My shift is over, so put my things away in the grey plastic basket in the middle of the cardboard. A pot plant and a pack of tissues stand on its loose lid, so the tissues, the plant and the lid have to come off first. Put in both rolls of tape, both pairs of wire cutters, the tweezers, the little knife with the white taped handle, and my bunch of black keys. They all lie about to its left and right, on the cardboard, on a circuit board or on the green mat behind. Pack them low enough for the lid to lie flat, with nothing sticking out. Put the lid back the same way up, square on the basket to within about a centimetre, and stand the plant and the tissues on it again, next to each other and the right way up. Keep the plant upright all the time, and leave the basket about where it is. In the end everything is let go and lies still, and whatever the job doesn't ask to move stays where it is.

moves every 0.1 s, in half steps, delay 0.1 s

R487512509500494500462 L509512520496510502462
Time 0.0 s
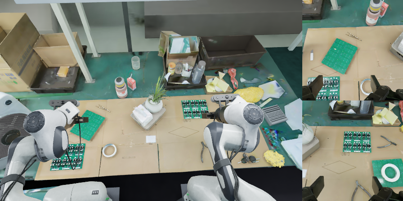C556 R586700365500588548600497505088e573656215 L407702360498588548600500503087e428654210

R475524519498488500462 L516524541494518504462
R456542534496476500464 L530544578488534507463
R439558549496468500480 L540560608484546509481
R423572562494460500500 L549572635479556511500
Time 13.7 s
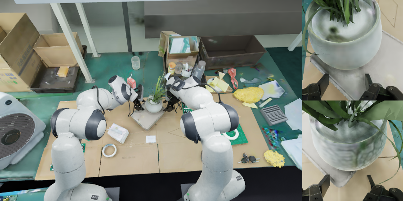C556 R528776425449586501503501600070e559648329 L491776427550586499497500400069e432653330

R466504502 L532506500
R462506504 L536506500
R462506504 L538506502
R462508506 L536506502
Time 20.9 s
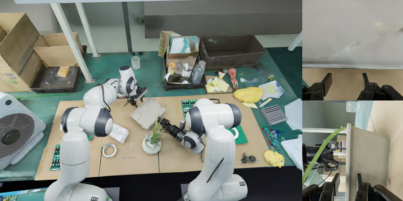C556 R517778401426508567508600496035e567655338 L481780433519597486435502424060e436664338

R493502488494498504500 L478504497502506508500
R493502488 L478504497502506508500
R495502488 L478504497502506508500
R495500490 L480504497502506508500
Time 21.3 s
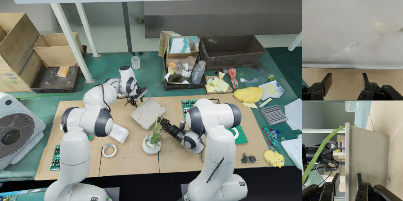C556 R516779401426508567506600495035e567655338 L481780433519597486435501424060e436664338

R496500492 L480504497502506508500
R498498492 L484502495502504506500
R500498494 L486502495500504504500
R500498494 L486502495
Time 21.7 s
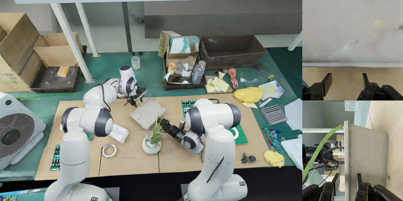C556 R516779401426509567506600494035e567655338 L480780434518597486435501424060e436664338

R500498494 L486502495
R500498494 L486502495
R500498494 L486502495
R500498494 L488502495
R500498494 L490502493
R500498496 L494500494
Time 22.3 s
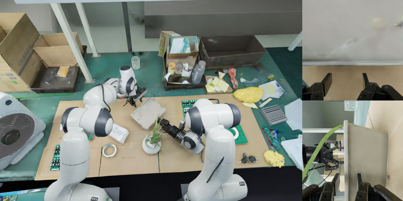C556 R516779400426509567506600494035e567655338 L479781434516598486434500425060e436664338

R500496498 L494500494
R502496500 L496498496
R502496500 L496498496
R502496500 L496498496
R502496500 L496498496
R502496500 L496498496
R502496500 L496498496
R502496500 L496498496
R502496500 L498498496
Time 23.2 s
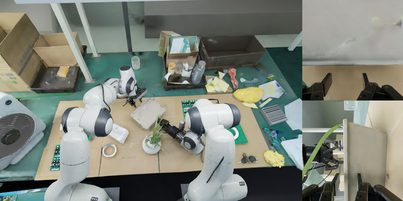C556 R516779400426509566506600493035e567655338 L479781433516598486434500425060e436664338

R500496500 L500498496
R500494500 L500496496
R500494500 L502496496
R500494500 L502496496
R500494500 L509496490
R500496498 L517496483
R500496498 L515496485
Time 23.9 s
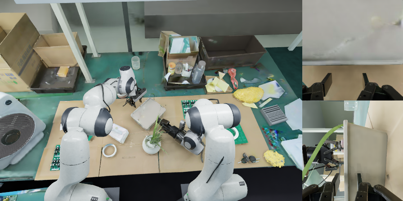C556 R516779400426509567506600494035e567655338 L479781433516598486433500426060e436664338

L515494483
L515492485
L515492485
L517492485
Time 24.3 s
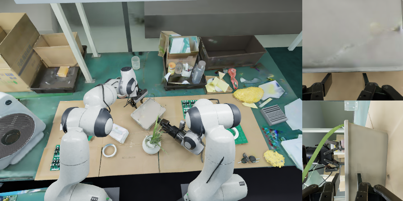C556 R516779400426509567506600494035e567655337 L481781431516597484432499426060e436663337

L517492485
L519494485504496502500
L517494489504494502500
L512496493504494502500
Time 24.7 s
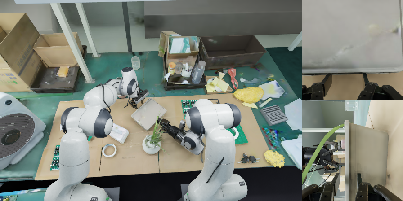C556 R516779400426509567506600494035e567654337 L483781429516597484432499427060e436662336

L510498497504494502500
L506498500504494502500
L506498502504494500500
L506498502504494500500
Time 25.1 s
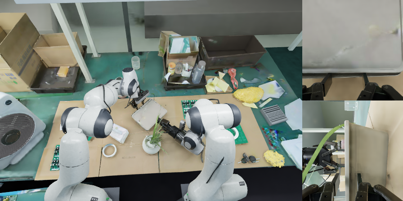C556 R516779400426509567506600494035e567654337 L483781428516597484432499427060e437661336

L506498502504494500500
L506498502504494500500
L506498502504494500500
L506498500
L506498500
L506498500
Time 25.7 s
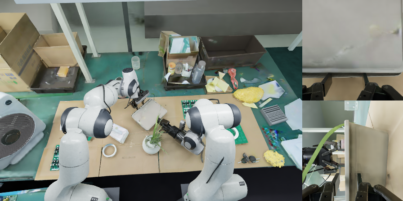C556 R516779400426509566506600494035e567654337 L483781428516598485432500427060e437661336

L506498500
L506498500
L504498500
hold
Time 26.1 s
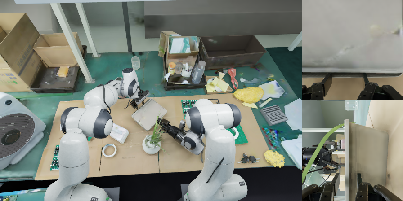C556 R516779400426509566506600494035e567654337 L484780428516598486433500426060e437661335

hold
hold
hold
hold
R500500502500500500465
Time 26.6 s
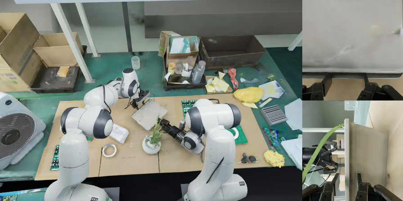C556 R516779400426509566506600494035e567654337 L484780428516598486433500425060e437660335

R500500502500500500465
R500500502500500500467
R500500502500500500483
R500504500500500500493
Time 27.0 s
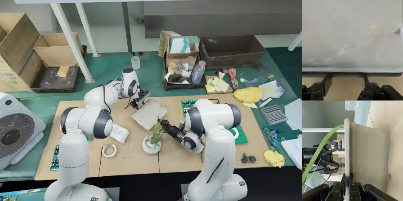C556 R516778400426508566506600494007e567654337 L484780428516598486433500425060e437660335

R500506500500500500493
R500506500500500500493
R500506500
R500506500
R500506500
R500506500
R500482500 L491482512
R500458498 L479464521
R477442521494502494493 L456438538
R456432540489502487493 L437418549
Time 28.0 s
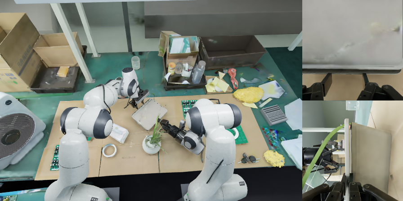C556 R516777400426508566506600494007e567653336 L482778430515598488434501425060e436660335

R429434564481502479494 L405424547498500502500
R408440583477504475494 L380440544500498504500
R397448595475504475494 L359478525502494506500
R393460599475504477494 L345510508502492508500
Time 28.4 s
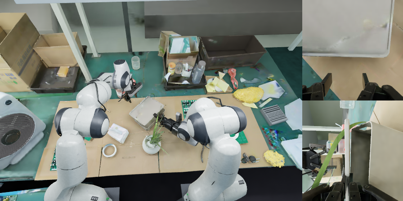C556 R508771408427524564519597485007e564644325 L468767437514599490437501423060e432657333

R405484591473504479494 L340532492503490510500
R418506584473506479494 L339544484505490512500
R428530574471504476494 L341546480507490514500
R430550566471502476494 L341544478507492514500
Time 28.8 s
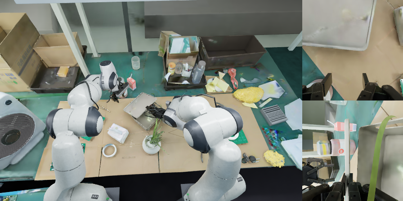C556 R495766420432543560534590473007e559642320 L444771438510599493444500417060e426655332

R439558557475500483494 L341542480509492516500
R447558547481500487494 L343540482509494516500
R460556534488502495494 L373554483507496514500
R469552524492502500494 L403568485503500512500
